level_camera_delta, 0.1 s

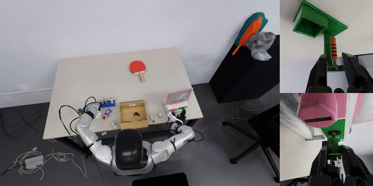R 310 985 462, 50 13 86, 20 -98 4, 20. L -413 977 456, -63 76 16, -26 -1 -97, 23. Camera 1051, -1 84 54, 100 1 0

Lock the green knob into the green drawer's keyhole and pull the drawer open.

R499499504500500500480 L500500500500500500501
